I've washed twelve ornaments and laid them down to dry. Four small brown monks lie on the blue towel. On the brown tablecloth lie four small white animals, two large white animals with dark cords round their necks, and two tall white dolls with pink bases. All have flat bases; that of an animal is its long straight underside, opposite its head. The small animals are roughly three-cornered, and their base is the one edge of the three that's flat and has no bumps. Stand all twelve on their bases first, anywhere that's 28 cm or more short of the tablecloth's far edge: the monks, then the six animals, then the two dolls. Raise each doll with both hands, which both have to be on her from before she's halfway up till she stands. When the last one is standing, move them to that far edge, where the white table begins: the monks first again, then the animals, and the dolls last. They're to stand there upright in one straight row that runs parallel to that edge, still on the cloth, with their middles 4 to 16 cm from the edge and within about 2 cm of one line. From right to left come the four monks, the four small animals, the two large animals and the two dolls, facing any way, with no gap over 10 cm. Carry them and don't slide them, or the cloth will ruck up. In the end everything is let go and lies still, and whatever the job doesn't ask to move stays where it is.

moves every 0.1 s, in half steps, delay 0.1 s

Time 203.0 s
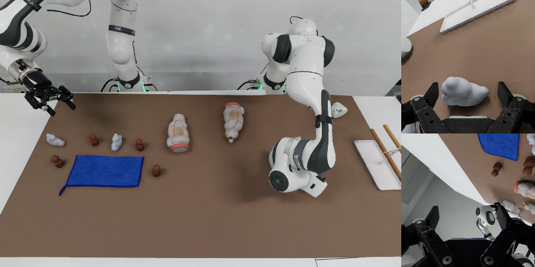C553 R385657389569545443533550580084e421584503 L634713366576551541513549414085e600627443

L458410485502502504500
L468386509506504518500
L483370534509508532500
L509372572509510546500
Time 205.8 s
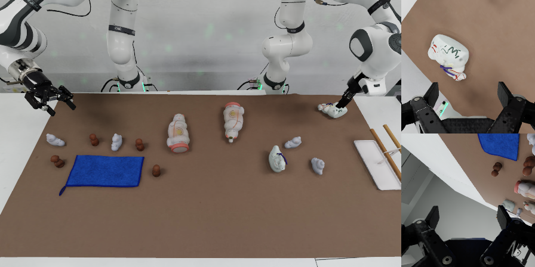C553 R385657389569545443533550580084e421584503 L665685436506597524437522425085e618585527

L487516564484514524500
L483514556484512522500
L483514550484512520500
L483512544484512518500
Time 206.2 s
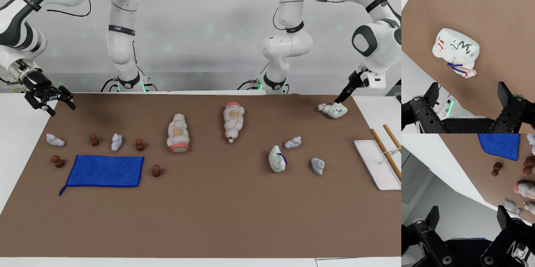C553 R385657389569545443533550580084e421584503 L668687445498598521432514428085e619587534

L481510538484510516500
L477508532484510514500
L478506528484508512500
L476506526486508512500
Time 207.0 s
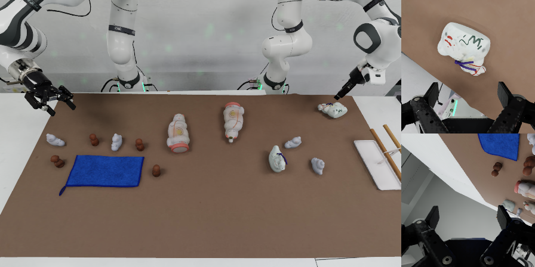C553 R385657389569545443533550580084e421584503 L671690452491598518429507430085e619588539

L470500509486506506500
L470498509488506506500
L470498509488506506500
L470498509488506506500
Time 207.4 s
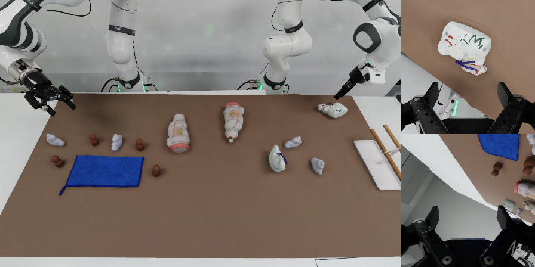C553 R385657389569545443533550580084e421584503 L671690452490598518429506430085e619588540

L474496508488504506500
L480494504490504504500
L488490500492502502500
L496490498
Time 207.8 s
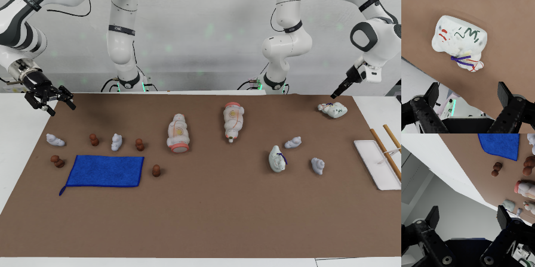C553 R385657389569545443533550580084e421584503 L668691454488598514427501432085e618590543

L500494496
L502498496
L504502498
L504502498
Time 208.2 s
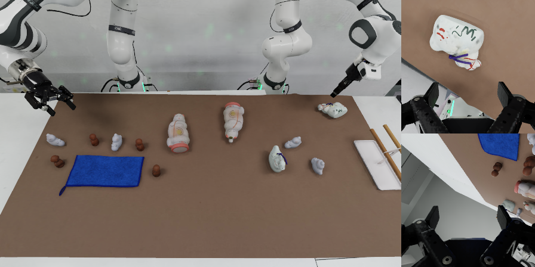C553 R385657389569545443533550580084e421584503 L667690454488599512427499432085e617591546

L504504498
L504504498
L504504498
L504504498
L504502498
L504502498
L504500498
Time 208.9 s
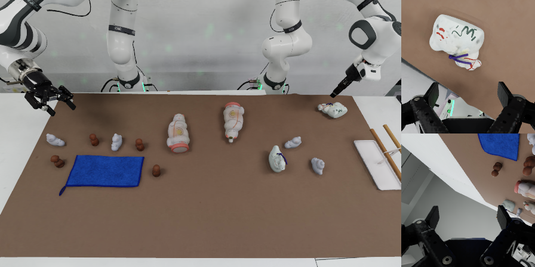C553 R385657389569545443533550580084e421584503 L667690454488598513427500432085e617591546

L504498498
L504496498
L502496498
hold
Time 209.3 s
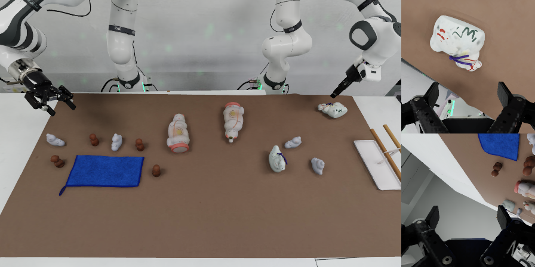C553 R385657389569545443533550580084e421584503 L667690453488598513427500432085e618590545

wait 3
L496528504
L494558506
L494564508
L492584512
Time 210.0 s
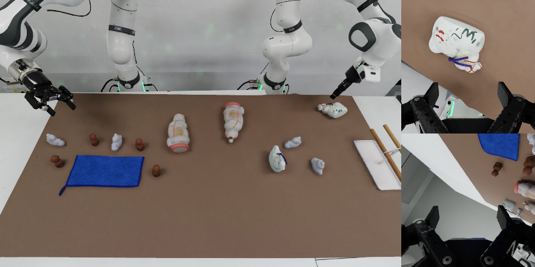C553 R385657389569545443533550580084e421584503 L667693453488598513427500432085e618590543

L492592514500498500500
L492594514
L494592514
L494588514
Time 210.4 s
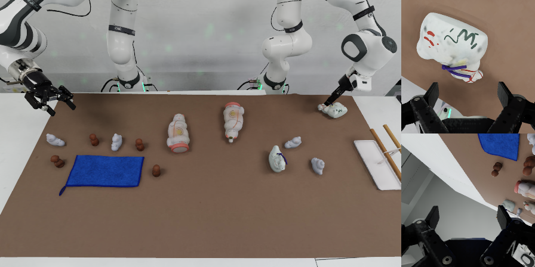C553 R385657389569545443533550580084e421584503 L665705454487598513428499431085e619588539

L496576514
L498564514
L498548512
L498538508
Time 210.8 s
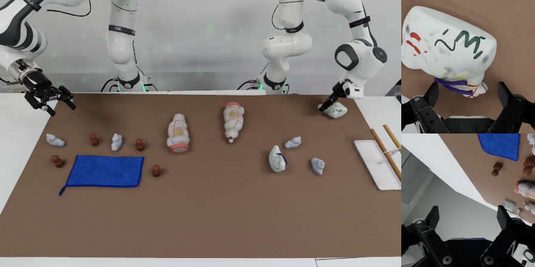C553 R385657389569545443533550580084e421584503 L665716455486598513429500430085e621587533

L498524506
L498514506
L498508504
L498506504
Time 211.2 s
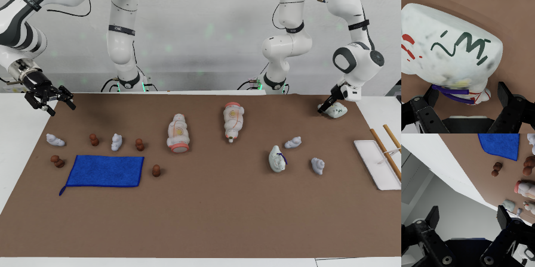C553 R385657389569545443533550580084e421584503 L665719455487598514429500430085e622586530

L498506504498504498460
L498506504498504498460
L498506504498504498460
L496504502498502498460
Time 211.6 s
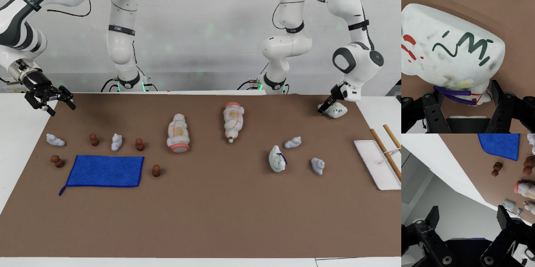C553 R385657389569545443533550580084e421584503 L665720456487598514428500430066e622586530

L494502500498502498460
L494502500498500498460
L494482500498496500460
L494460500498492500490
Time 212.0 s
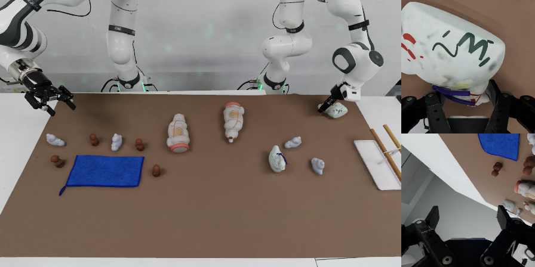C553 R385657389569545443533550580084e421584503 L665720456488598514428501431063e622586531

L484430482498480500490
L475400464498470498490
L461404437496466498490
L447420421496466500490
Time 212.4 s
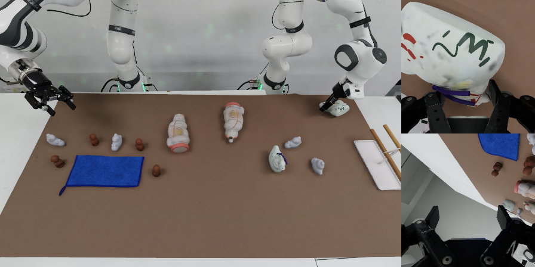C553 R385657389569545443533550580084e421584503 L664714454487598513433501426063e621587533

L443444419498468502490
L441466417500470502490
L443480415502470502490
L447490415504470502490
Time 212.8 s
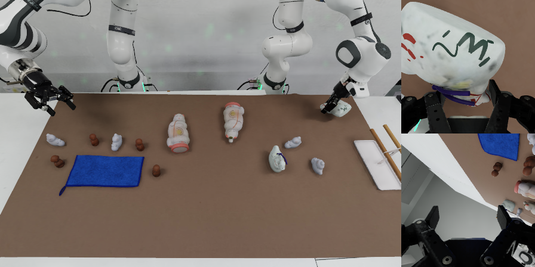C553 R385657389569545443533550580084e421584503 L657706442486599508444499417063e621587534

L452500409504470500490
L454506403504470500490
L454508405504470500490
L454510403504470500490
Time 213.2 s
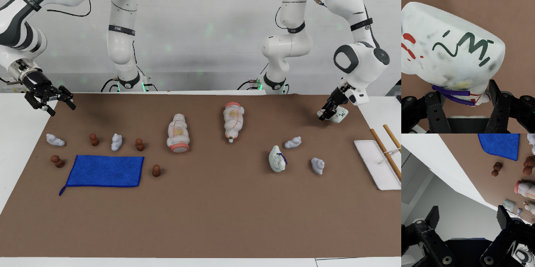C553 R385657389569545443533550580084e421584503 L650706431485599506454499411063e621585526

L452510401504470502490
L452510405504470502490
L452516405504470502490
L450520405504470500490
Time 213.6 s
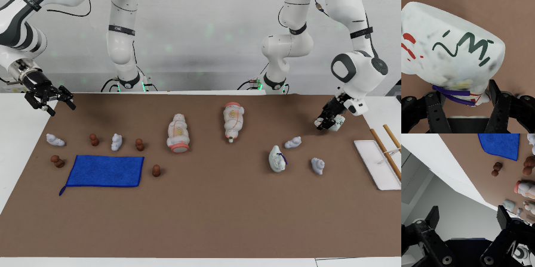C553 R385657389569545443533550580084e421584503 L644709419484599505466499406063e622584515

L452522409504470500490
L461516431504478502490
L467518439502476502490
L471518448502476502490
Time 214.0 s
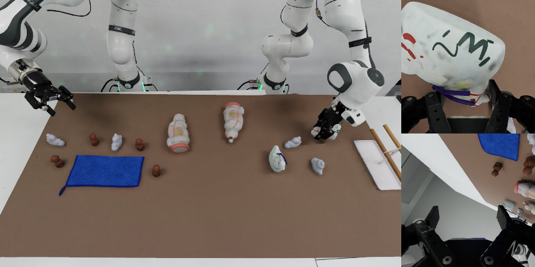C553 R385657389569545443533550580084e421584503 L639712408484599504476500403063e621585504

L471516452500476502490
L469516455500478504490
L473510464502482504490
L478510474502486504490
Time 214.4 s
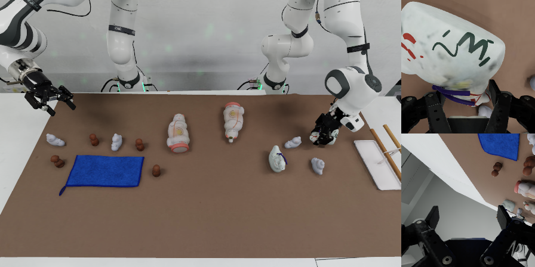C553 R385657389569545443533550580084e421584503 L636715404484599502484500401063e620586499

L482512480502490502490
L484512482500490502490
L482512484500492502490
L480514486500492504490
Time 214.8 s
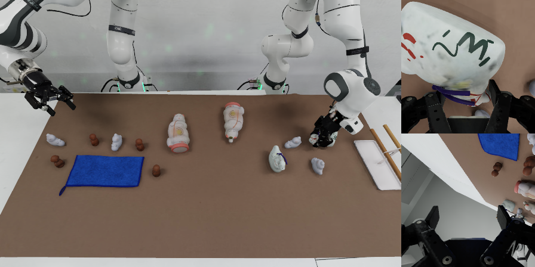C553 R385657389569545443533550580084e421584503 L637717402484599502486500401063e620586496

L480514488500492504490
L480514488500494504490
L480510490500494504490
L480504490500494504490
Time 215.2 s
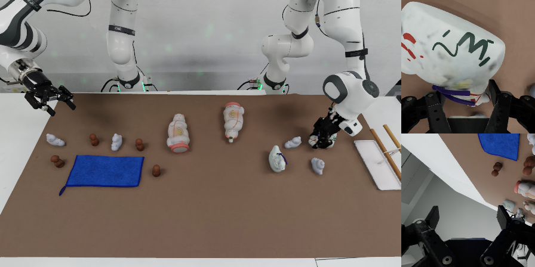C553 R385657389569545443533550580084e421584503 L636719402484599502487500401063e620586494

L480504490
L482504490
L482504490
L484504492
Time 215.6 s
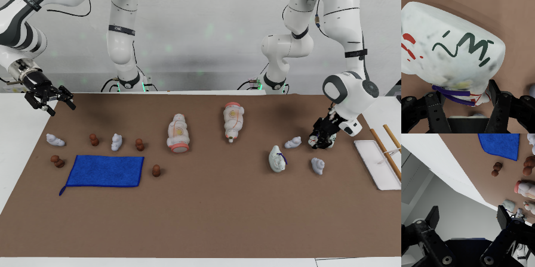C553 R385657389569545443533550580084e421584503 L636720401483599502488500401063e620587494

L488504494
L494504496
L498502498
hold
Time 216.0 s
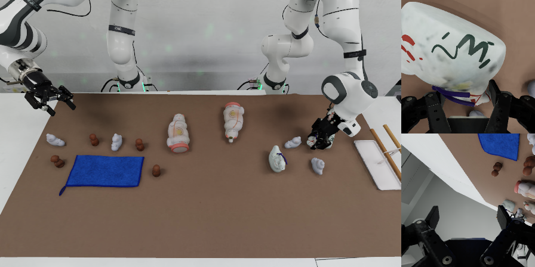C553 R385657389569545443533550580084e421584503 L634720401482598501489499401063e620587494

hold
hold
L500502500502500500519
L500500500502500500519
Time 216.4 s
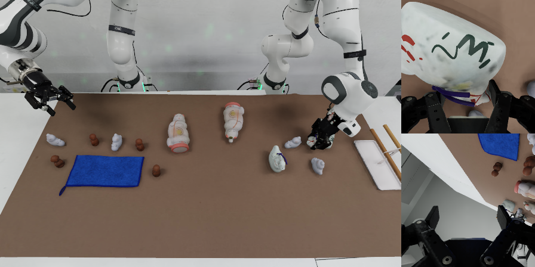C553 R385657389569545443533550580084e421584503 L634720401482598501490499401063e620587493

L500498500502502500519
L500494502502502500514
L504470500
L506448500
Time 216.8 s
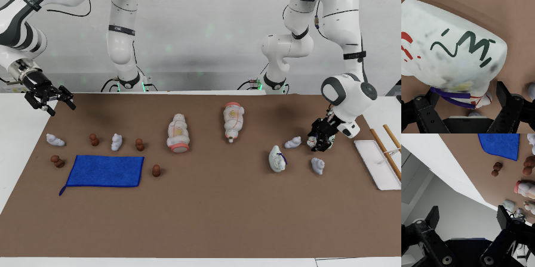C553 R385657389569545443533550580084e421584503 L634721400483598502489500401082e620587493

L510414502
L516386506498500498500
L526354512496500488500
L536332519494500480500
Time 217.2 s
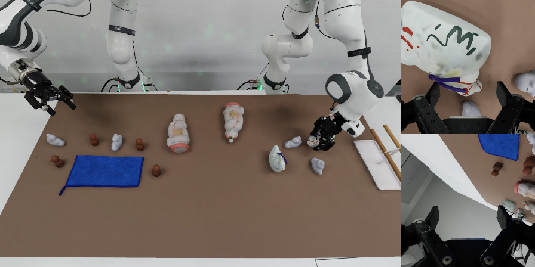C553 R385657389569545443533550580084e421584503 L634713398482598503489501401082e620586495

L546342525495500466500
L552362527493500456500
L558404527493500450500
L562436527493500448500
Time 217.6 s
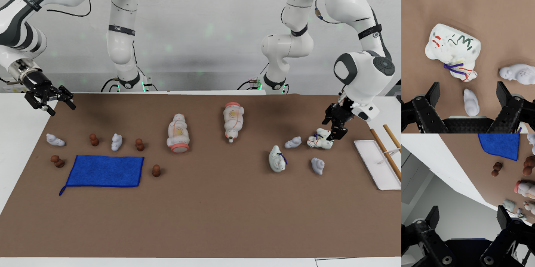C553 R385657389569545443534550580084e421584503 L639692397499600501489501401082e619584507

L566464527493500446500
L568480527493502446500
L568490525491502446500
L566492525491502448500
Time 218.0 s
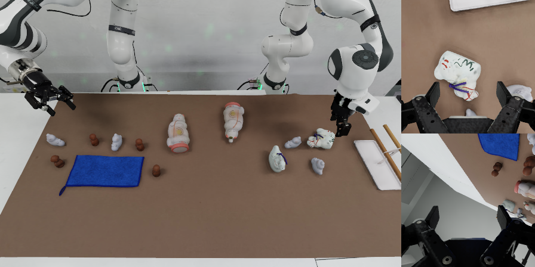C553 R385657389569545443534550580084e421584503 L647688397526597499490502401082e617584510

L552490525491502460500
L544494523493502470500
L540494521492502476500
L540496521494502478500
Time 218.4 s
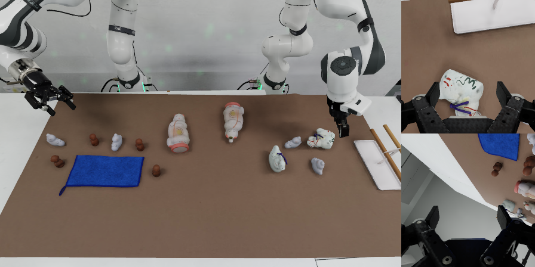C553 R385657389569545443534550580084e421584503 L652690398544590497490502401082e616584510

L536498519494502480500
L532498517494502480500
L532500515494502482500
L532502513496502482500
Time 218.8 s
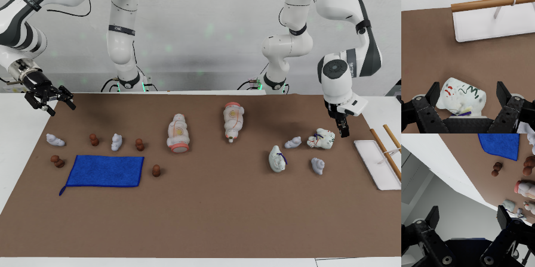C553 R385657389569545443534550580084e421584503 L655691399551586496490501400082e616584510

L530500511496502484500
L524496508496502488500
L520492508496502492500
L520490508496504492500
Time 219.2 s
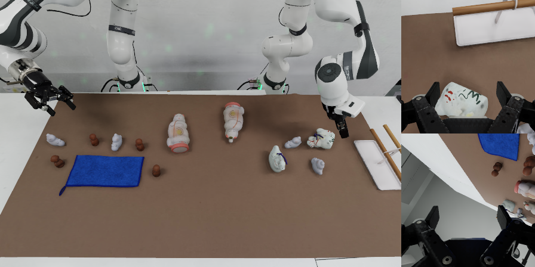C553 R385657389569545443534550580084e421584503 L657693400554584496490501400082e615584509

L520488510496504492500
L520488510498502492500
L514488512
L508488510
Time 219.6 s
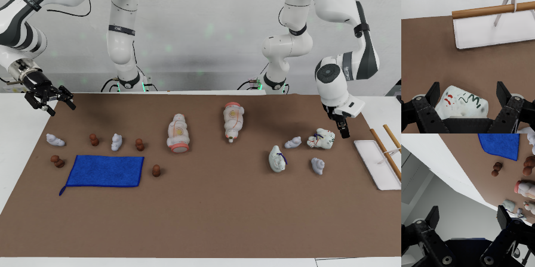C553 R385657389569545443534550580084e421584503 L659693400556582495490501401082e615584509

L504488508
L500490508
L498492506
L498496504
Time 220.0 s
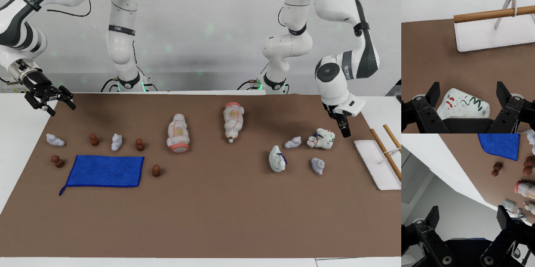C553 R385657389569545443534550580084e421584503 L659692400557582495489501401082e615584510

hold
hold
hold
hold
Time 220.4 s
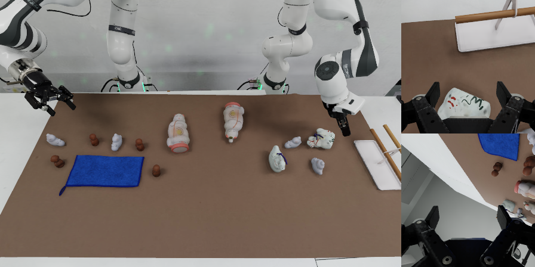C553 R385657389569545443534550580084e421584503 L659691401557582494489500401082e615584511

L474516500500502502500
L448532499
L444534499
L430542499500504502500
L424546497
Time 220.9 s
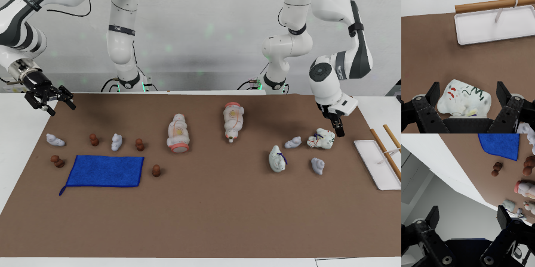C553 R385657389569545443534550580084e421584503 L654694402558582493488500401082e614584511

L416554495500506502500
L432546493
L432554491
L432560491502504502500
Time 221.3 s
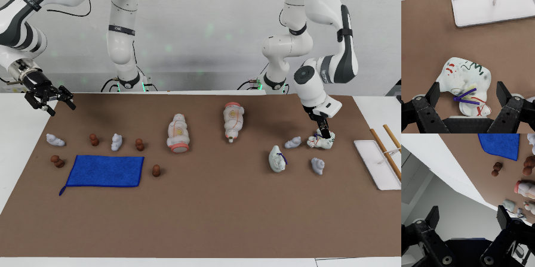C553 R385657389569545443534550580084e421584503 L643699403557581491486499401082e613584510

L430564489
L450576487
L474584486
L496580486
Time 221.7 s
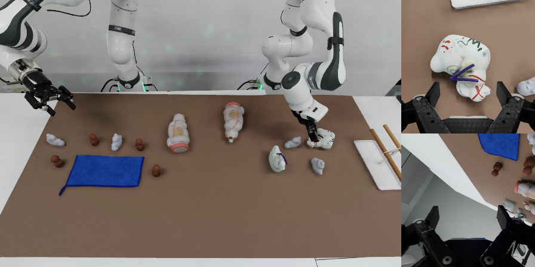C553 R385657389569545443534550580084e421584503 L635707403557581490484499401082e612584505

L506572486
L510558486
L512544484
L508528484
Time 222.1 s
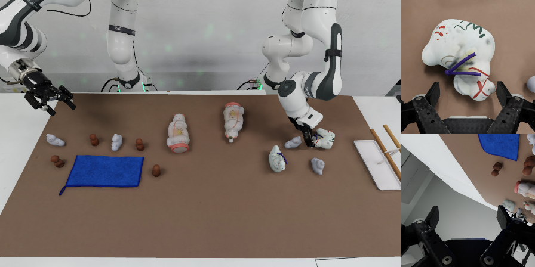C553 R385657389569545443534550580084e421584503 L635716403557581491484500401082e613585498

L504518484
L502512484
L502512484
L502512484500500502460
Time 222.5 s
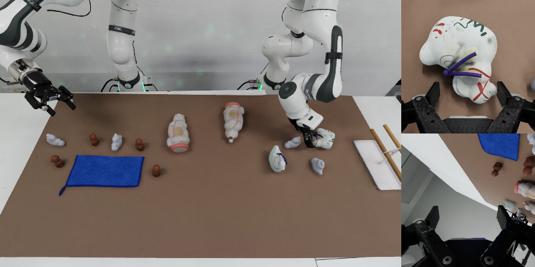C553 R385657389569545443534550580084e421584503 L636717403557582491484500401082e613586497

L502512484502500500460
L500510488502500500460
L498508492502500500460
L498508498502500500460
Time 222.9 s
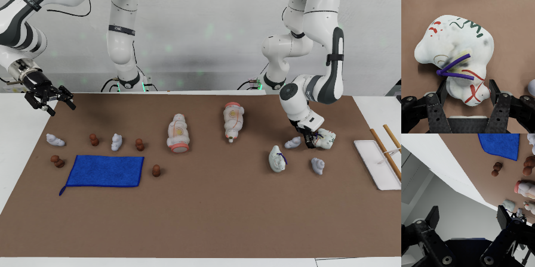C553 R385657389569545443534550580084e421584503 L636718401557582491484500401063e613586495

L498508502502500500460
L498492504504502506460
L498476504508506510490
L496458504516512524490
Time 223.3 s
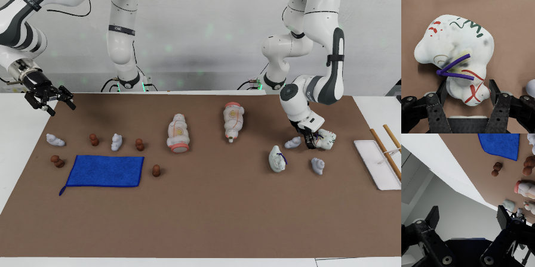C553 R385657389569545443534550580084e421584503 L636718400556582491484500401063e614586495

L494440506521518534490
L494432506523522540490
L496430510523524540490
L494444510516520528490
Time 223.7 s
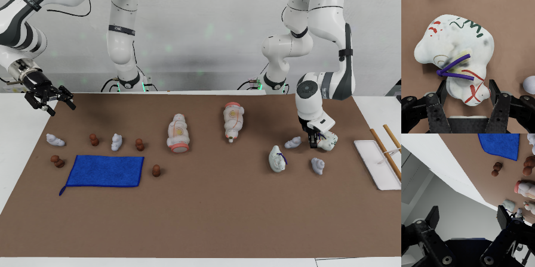C553 R385657389569545443534550580084e421584503 L636714399542591498477509403063e615586497

L490458514510514516490
L484470516504508508490
L482476516504506506490
L484476516502504504490
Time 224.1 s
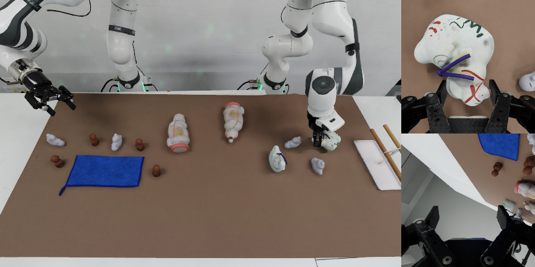C553 R385657389569545443534550580084e421584503 L637711399534594500471510405063e615585499

L486476516502504504490
L490476514
L494480512
L498488510
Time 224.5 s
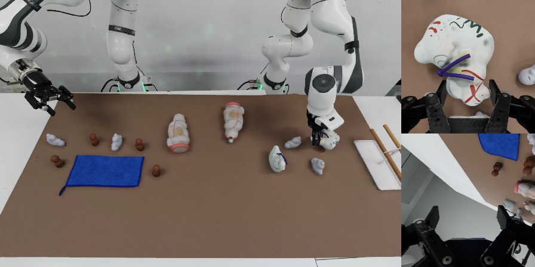C553 R385657389569545443534550580084e421584503 L635709400533594501470511405063e615585501

L500498508
L500504506
L500506502
L500506498
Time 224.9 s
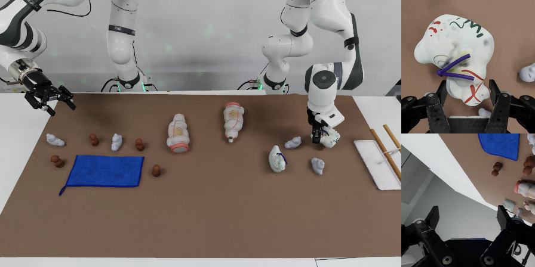C553 R385657389569545443534550580084e421584503 L635707401533594500469511405063e615585504

L500504496
L500502494
L500502494
L500502494
L500502494
L500502496
L500502496
L500502496
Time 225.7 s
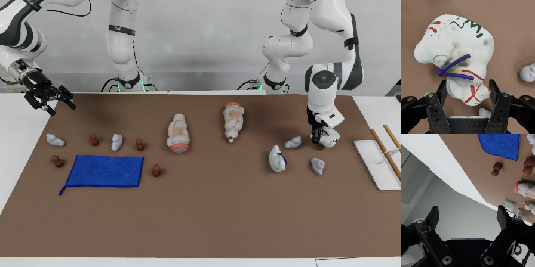C553 R385657389569545443534550580084e421584503 L635708401533595500469511405063e615585504

L500502498
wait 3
L500496498510506512490
L500488500520512524490
L502478498527518532490
L504472496533522533490
L500472494535522533490
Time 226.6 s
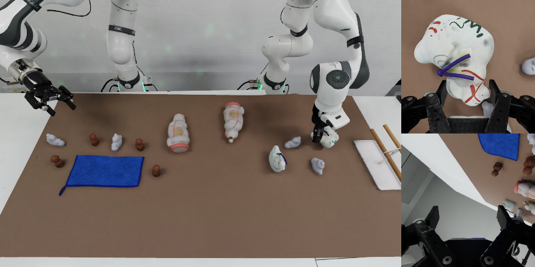C553 R385657389569545443534550580084e421584503 L635706402520598507462514408063e616585503

L496476492537522533490
L496480492537522533490
L498484490539524533490
L500484492541524531490
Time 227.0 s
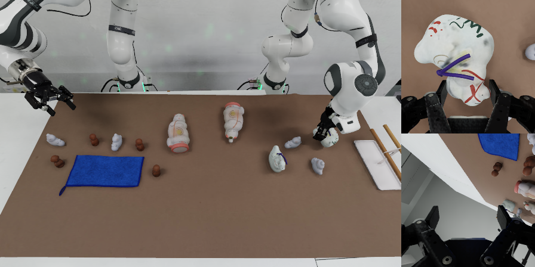C553 R385657389569545443534550580084e421584503 L635702403504597522449521417063e617586496

L504484492541522531490
L508486494544522529490
L512486494544522529490
L516488496544522529490
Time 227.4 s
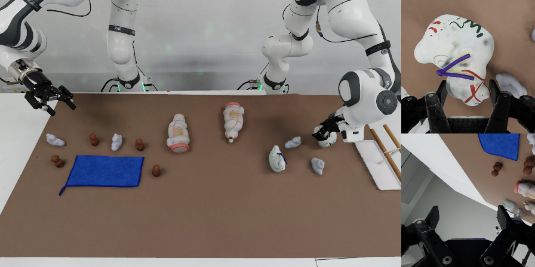C553 R385657389569545443534550580084e421584503 L634699404493591542436528429063e619590484

L516488496546520529490
L516488496546520527490
L516490494548520527490
L512496494548520525490
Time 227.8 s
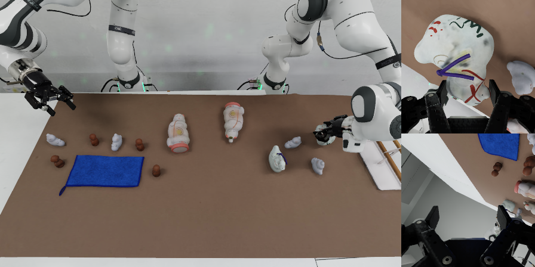C553 R385657389569545443534550580084e421584503 L636697406487578562424532444063e621597470

L512500492548520523490
L512508492550520521490
L514512492550520519490
L516520490536516513490
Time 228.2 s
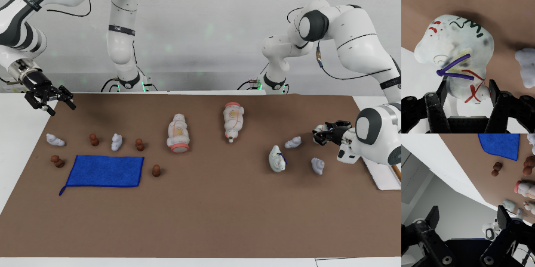C553 R385657389569545443534550580084e421584503 L636697406485559579415533460063e623608456

L518524490522510504490
L520518492512506500490
L520506498508504498490
L520510500
